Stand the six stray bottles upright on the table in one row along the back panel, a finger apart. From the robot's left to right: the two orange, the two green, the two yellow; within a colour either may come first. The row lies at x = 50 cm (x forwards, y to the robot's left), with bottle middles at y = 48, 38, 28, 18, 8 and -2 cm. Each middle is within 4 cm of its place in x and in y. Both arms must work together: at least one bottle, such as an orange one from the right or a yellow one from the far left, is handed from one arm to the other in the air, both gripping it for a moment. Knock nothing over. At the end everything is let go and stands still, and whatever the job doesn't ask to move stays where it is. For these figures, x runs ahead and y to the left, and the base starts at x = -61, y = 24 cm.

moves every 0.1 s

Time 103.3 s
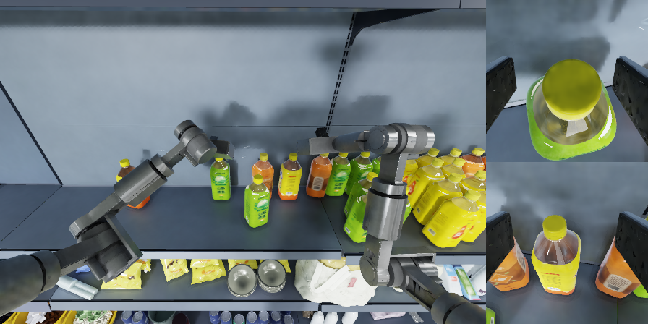C534 R555592409486553584599500517065e579621315 L475613428517569571597500477065e413599326 E500534

L499489494e489490506
L498479487e487485508
L495470483
L501473483501501500500
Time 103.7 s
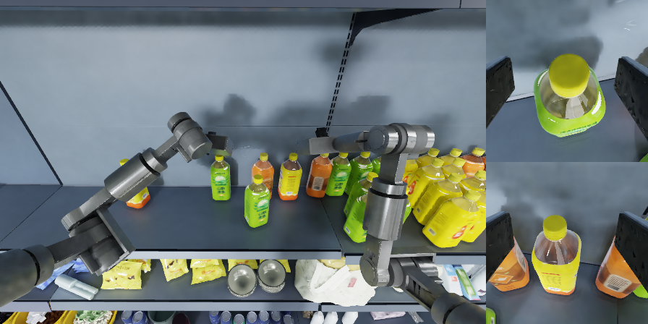C534 R555592409486553584599500517065e579621315 L474605422517569570597500476066e409596328 E500534

L506478485501503499500
L516486488502507499500
L524493490504510499500
L534496488506513498500e494506499
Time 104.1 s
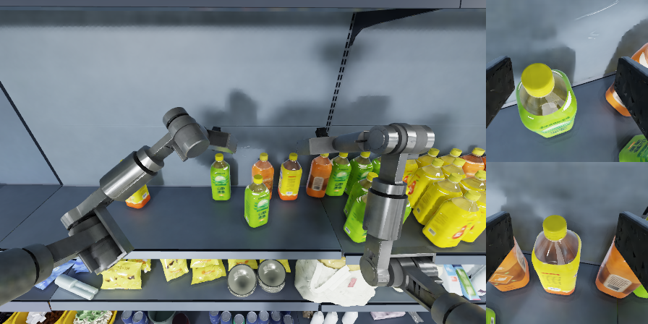C534 R555592409486553584599500517065e579621315 L482599417526565571594500465066e409595328 E500534

L541498487506515497500e494508498
L542498487506516496500
L542498487506516496500
L537498489505514497500
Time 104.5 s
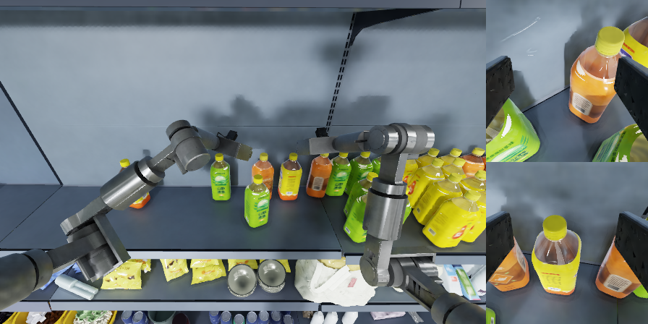C534 R555592409486553584599500517065e579621315 L499598412546557569583500445066e408599327 E500534

L531498490504512497500
L521499493503508497500
L513500496501505498500
L506500498
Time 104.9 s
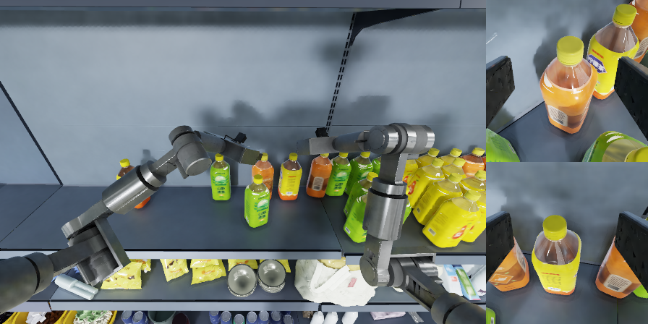C534 R555592409486553584599500517065e579621315 L507599410555553565577500436066e408601326 E500534

hold
hold
hold
L505503504
L509507508
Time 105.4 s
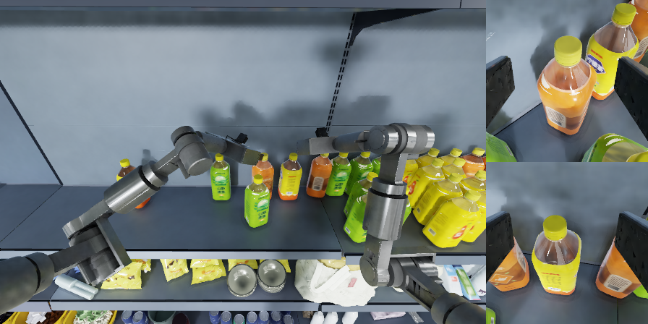C534 R555592409486553584599500517065e579621315 L509600411555553564576499435066e410601326 E500534

L517514517
L524520524
L524520524
L522518522
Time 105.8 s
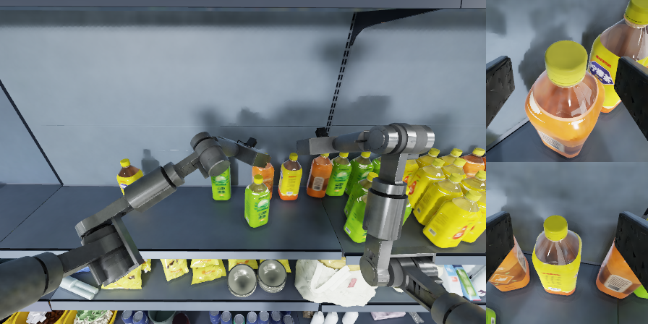C534 R555592409486553584599500517065e579621315 L518609420555554564576499435066e417599326 E500534

L517513516500500500460
L512508511500500500460e508489502
L506504506501500500460e501492503
L502501501500500500469
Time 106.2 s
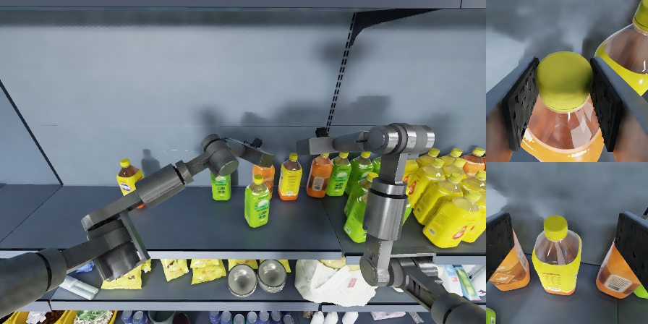C534 R555592409486553584599500517065e579621315 L522611425555553565576500435031e421595326 E500534

L500499500500500500470
L500499500500500500470
L500496500500500500470
L500491500
L500482500
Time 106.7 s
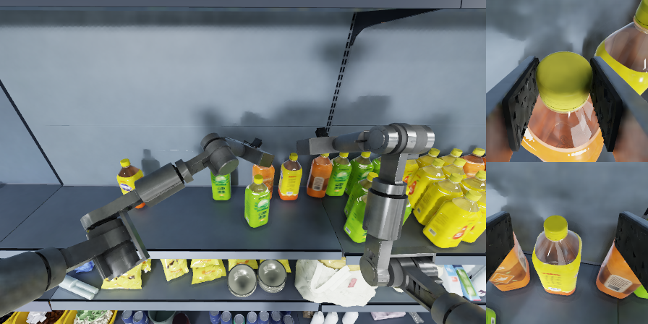C534 R555592409486553584599500517065e579621315 L521611424554554564576500435031e421594327 E500534

L500475500
L500477501
L501483500
L501491500
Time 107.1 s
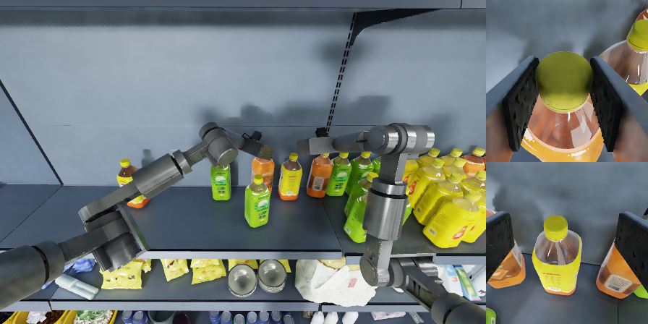C534 R555592409486553584599500517065e579621315 L521604424554554564577500436031e421590328 E500534

L501495500
L501497500
L501497500
L501498500
L501498500
L500498500
hold
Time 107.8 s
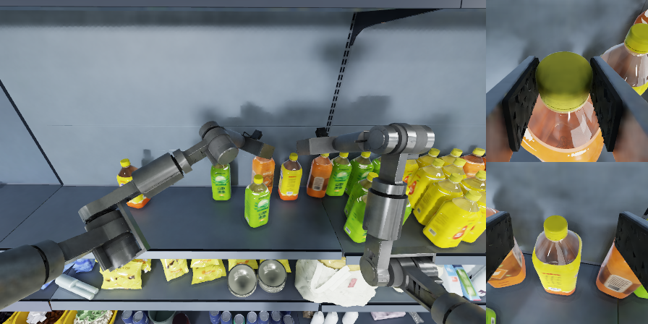C534 R555592409486553584599500517065e579621315 L521603424554554564576500436031e420590328 E500534

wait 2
R497500497500498500500 L495499499
R494501494500497501500 L489499497500501500490
R487502488500492501500 L476500492500502500490
R481504483500488500500 L464501488500503500490
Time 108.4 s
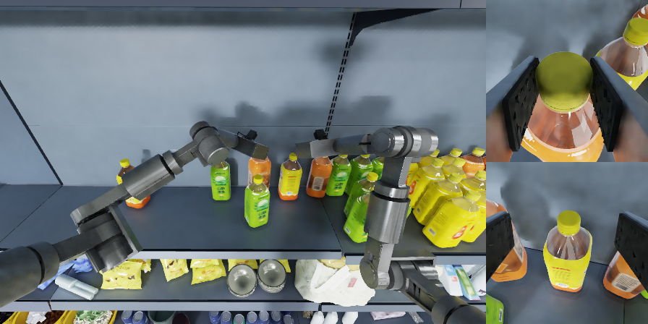C534 R551593405478552582597500525065e579623314 L515602421556554563575499433031e413593328 E500534

R475506477500484500500 L461502483500503500490
R471506473500482500500 L463501481500503500490
R470507471500481500500 L467501479
R470507471500481500500 L470501477500502500490
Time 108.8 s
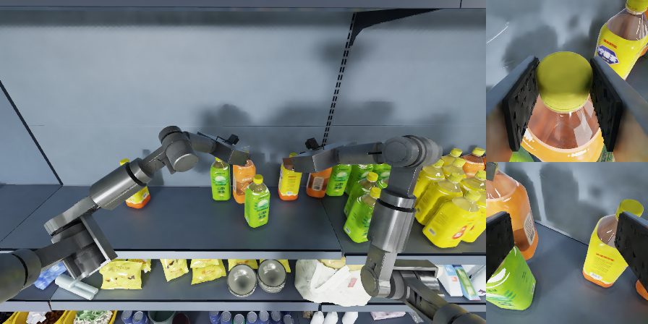C534 R539596394457552574586499551065e579626311 L500603413559553561572500430031e397600327 E500534

R470507471499481501500e494506493 L471502476500503501490
R469507471499481501500 L473502476499503500490e477518491
R473505475500484500500 L472501476499502500490e478518490
R478504479500486500500 L471501476500502500490
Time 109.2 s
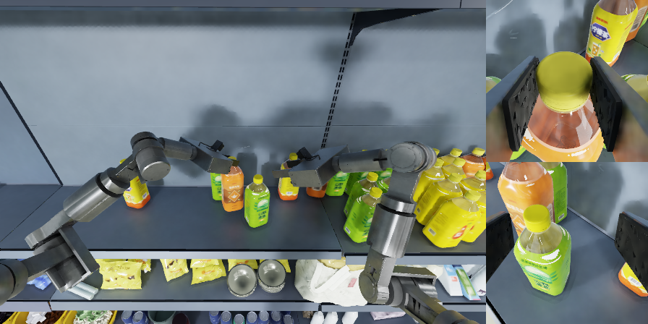C534 R528598383440553561571499571065e578628309 L489603402561554558569500428031e386606324 E500534

R485503486500490500500 L466501478500503500490
R491502491500494500500 L461501479500503500490
R496501496 L454501489500503500490
L451501498500504500490
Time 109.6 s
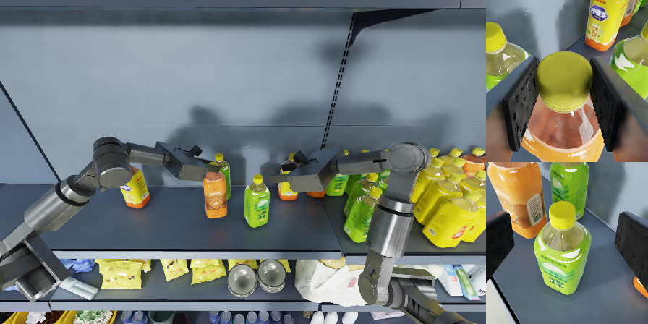C534 R525599379436553556565499576065e578629308 L472603395564554555565500424031e370608319 E500534

L448500512499504500490
L446501522499504500490
L448499531500504500490
L450499536500503500490
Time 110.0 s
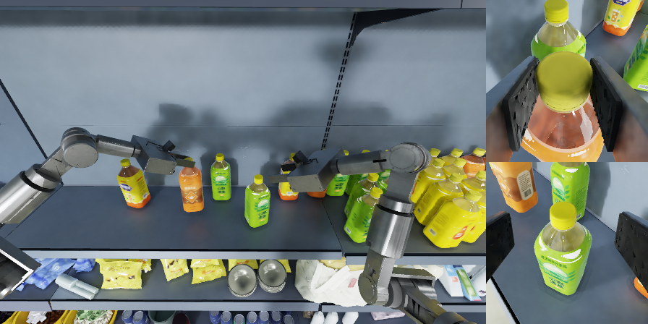C534 R525599379436553556565499576065e578629308 L450604405567554550560500420031e354602315 E500534

L453498539499503499490
L455498540499504499490
L460498537500503499490
L467498532500503499490
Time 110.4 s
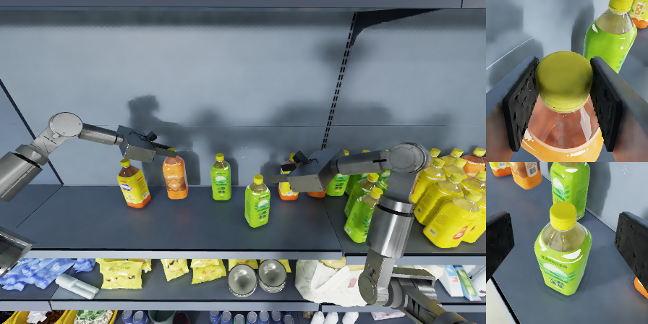C534 R525599379436553556565499576065e578629308 L431604421570554547555501417031e351594317 E500534

Re505500501 L477506523
Re506500501 L486510515499501499490e511498506
L494516506e509508502
L499519501
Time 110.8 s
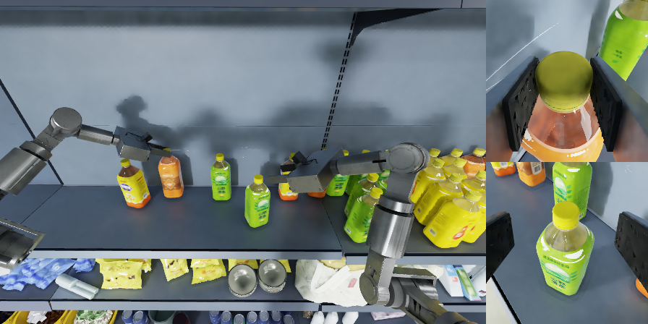C534 R524599379435553555565499576065e578629308 L426609427571554545554500416031e354593319 E500534

L501516499
L501511499
L500505500
L500502499
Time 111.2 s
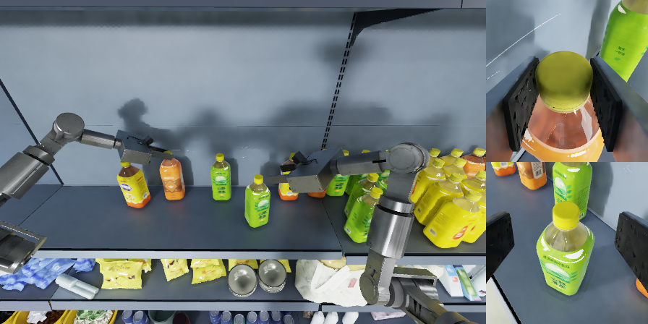C534 R524599379435553555565499576065e578629308 L426611427571553546554500416031e355595318 E500534

hold
hold
hold
R495503504 L500501499499501500536
R491508508 L500501500499500500536
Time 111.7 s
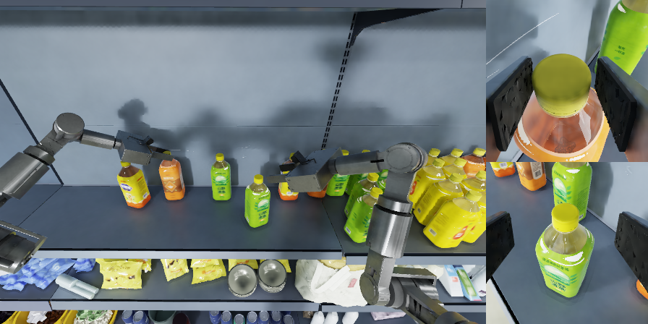C534 R523600380435553555565500576065e578629308 L426612427572553545554500416051e354595318 E500534

R482516515 L497496498500500500526
R475523521 L493491495
R474523522 L486482492
R476521520 L481474488
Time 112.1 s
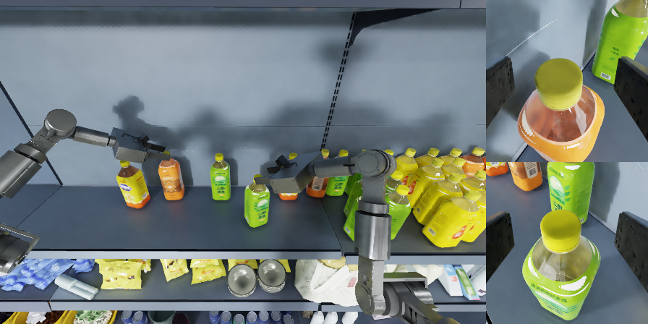C534 R514609389435553555565500576065e575632305 L423606424572553545553500415066e351594317 E500534

R482515515500500500460 L481476489500496500500
R487510511500500500460e503501500 L484483491500493500500
R494504505500500500460e507500502 L487492493500487500500
R500502501500501500468 L490497494500482500500e489520484
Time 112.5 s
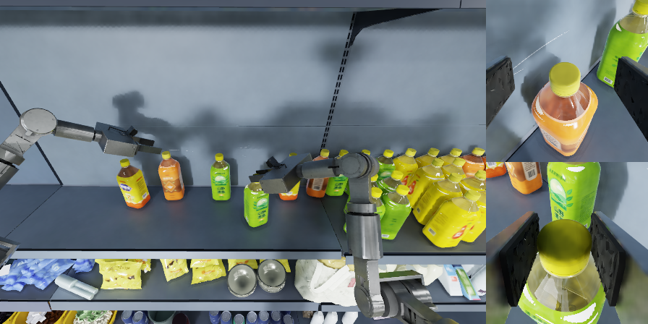C534 R508612392435552556565500576031e574632305 L417599420564552556566500425066e344595312 E500534

R500500500500500500469 L491502493500479501500e494524485
R500500500500500500469 L491502492500476501500
R500496500500500500469 L490502492500475502500
R500491500 L490502492500474502500
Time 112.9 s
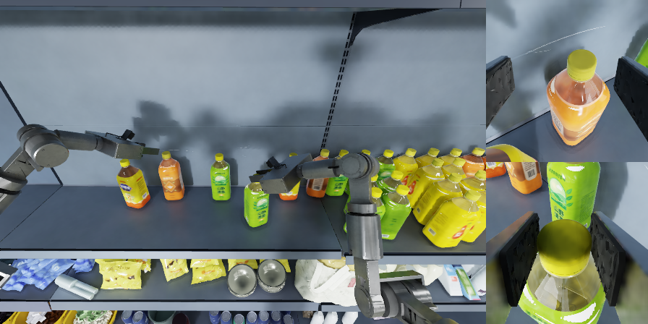C534 R509612392435552555565500576031e575632305 L413599417540553575589500454066e345605308 E500534

R500482500e504488512 L491501492501474501500
R500475500e504484516 L491501493501474501500
R500478501 L491501491500475501500
R500484501 L490500490500475501500
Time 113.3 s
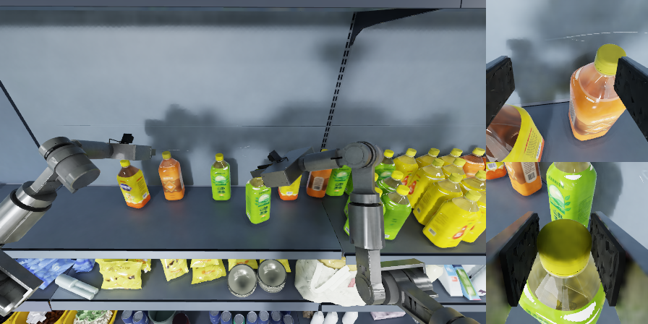C534 R510606392436554555565500576031e576628309 L409599413508552585600500491066e358612312 E500534

R500492500 L488500487499475500500
R500496501 L486500485499475500500
R499497501 L484500483500476501500
R499497500 L483500480500476501500
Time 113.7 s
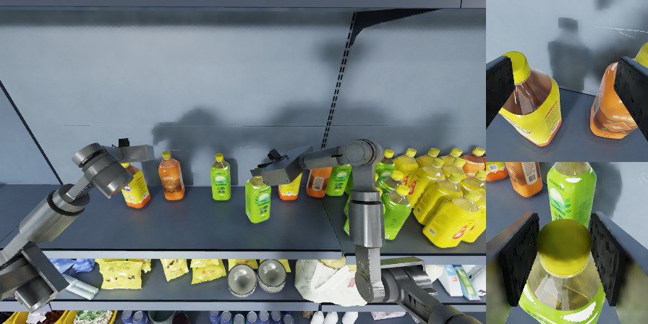C534 R509605392436554555565500576031e576627310 L402600406477553581596500528066e372614317 E500534

R500498500 L483500480500479500500
R500498501 L485499482500483500500
L489500488499489501500
L494500492499494501500
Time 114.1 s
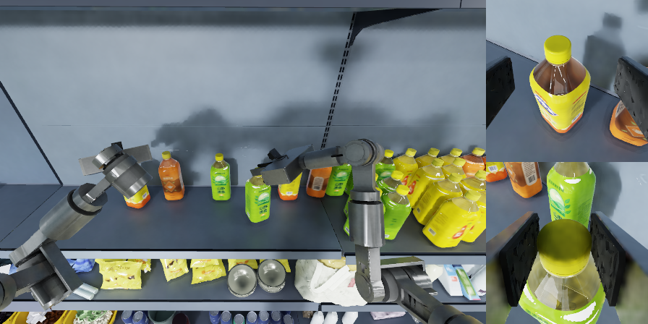C534 R509605392436554555565500576031e576627310 L397600400460553575588500547066e380613319 E500534

L496499496500497500500e507503500
L499500499e505503499
L500500500
hold
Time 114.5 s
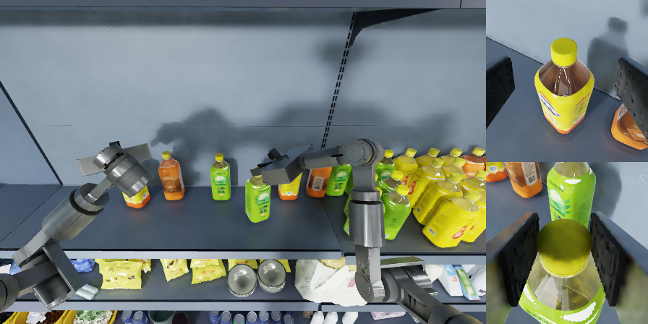C534 R509605392436554555565500576031e575626310 L396599399458553574587499549066e381614319 E500534

hold
R499499505500502500490
R498500511500504500490
R494500525500507500490
R491499536500511500490
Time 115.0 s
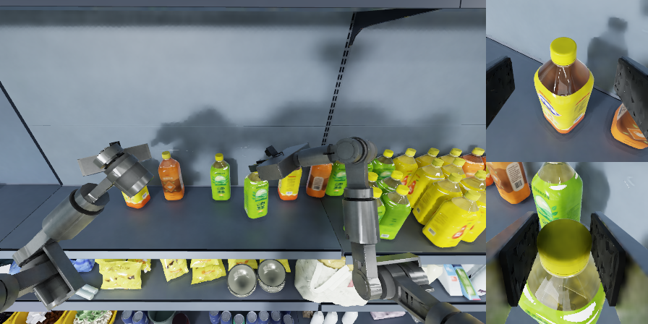C534 R508605400441554560572501570031e573624311 L396600399458553574587499549066e381614319 E500534

R488499544500514499490
R487499550500515499490
R486499546500514500490
R486499541501513500490
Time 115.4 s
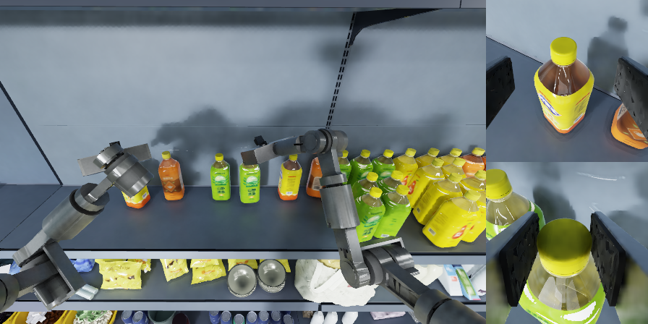C534 R503606420455554571585500553031e565617314 L396600399458553574587499549066e381614319 E500534

R488504531501510500490e490483507
R490509524501507499490e494488505
R496516514500504499490
R498520506
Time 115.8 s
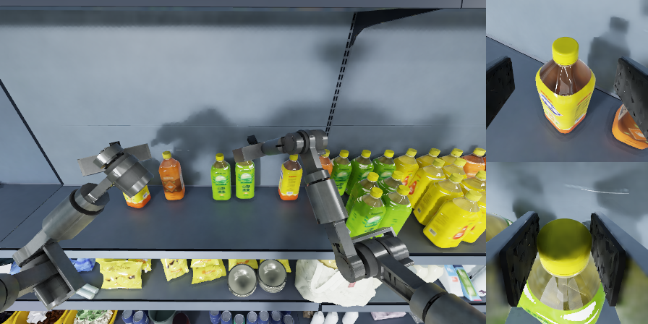C534 R499611428462554575589499545031e562614315 L396600399458553574587499549066e381614319 E500534

R499517502
R499510501
R501507500
R501503500
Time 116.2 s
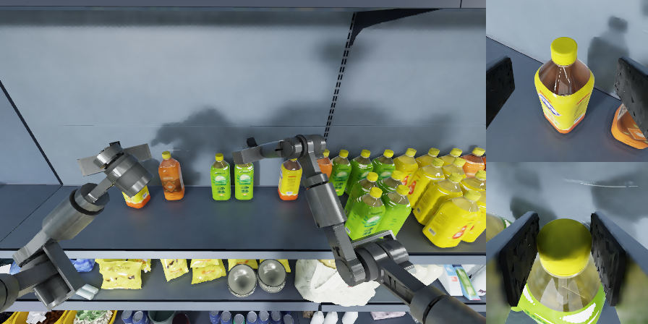C534 R499612429462552576589500545031e563615314 L396600399459553574587499549066e381614319 E500534

hold
hold
hold
R500501499500501500535 L497504505
R500500500500501500535 L494508510
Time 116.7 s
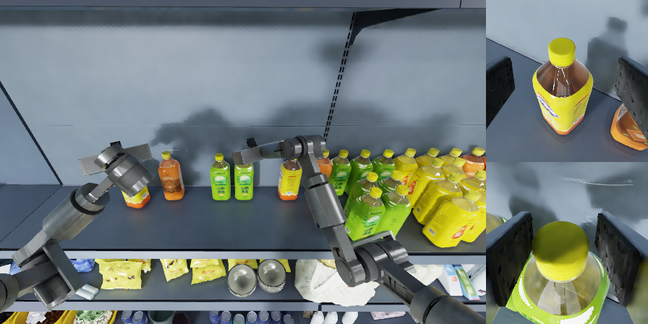C534 R499612429462552576589500545051e563615314 L396600400459553574587499549066e380614318 E500534

R502495496499500500526 L487515520
R504490492 L482521528
R508480485 L481523529
R512472480 L483521527
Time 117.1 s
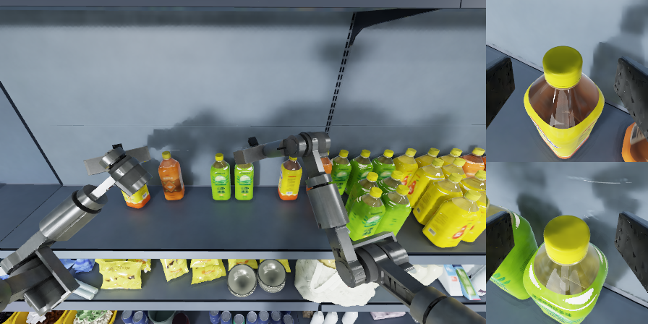C534 R500608423462554575589500545065e563616314 L389609412459553574587500549066e375616316 E500534

R519476482501502500500 L488515520500500500460
R526482486501504500500 L492510514500500500460
R538490490500507500500e518506502 L496504507500500500460
R547496494500509500500e522508502 L498501501500500500469
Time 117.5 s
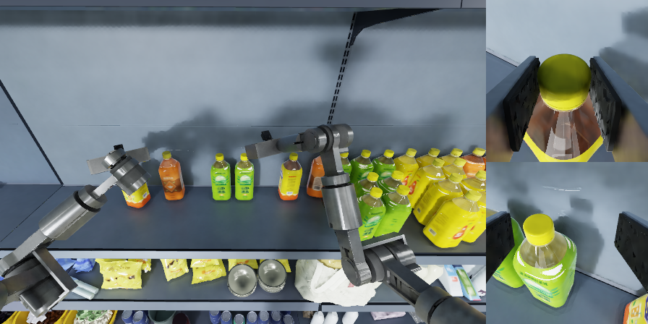C534 R513600418467552578592500539065e568617315 L386612417459552575587500548030e373616315 E500534

R555498496500510500500 L500500500500500500470
R559498495499510500500 L500500500500500500471e504501500
R561497495500510500500 L500496500499500500471
R561497494500511500500 L500492500
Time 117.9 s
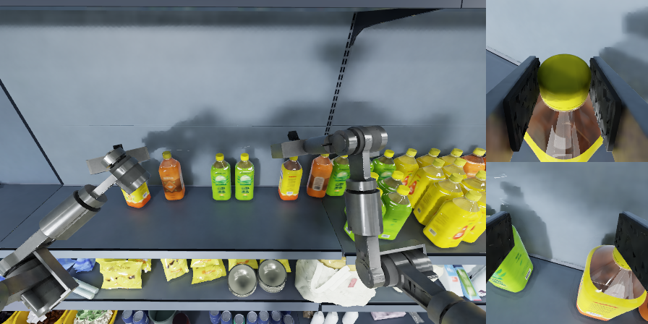C534 R538599416478553582597499526065e577621315 L386612416459553574587499549030e374616316 E500534

R560498494500511500500 L500483500
R560497495500511501500e514507497 L500475500
R561497495500511501500e513506497 L499478500
R559498494500511500500 L500483501
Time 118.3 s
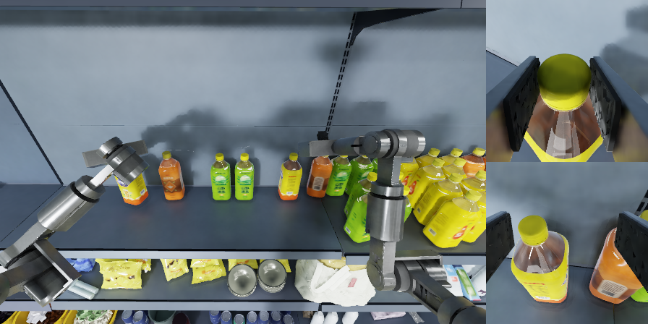C534 R563598414491553585599500510065e585624314 L386606416459554573587501549030e375612318 E500534

R553498495500510500500 L500492500
R546498495500508500500 L500496501
R532498497500506500500 L500498501
R520498498500504500500 L500498500
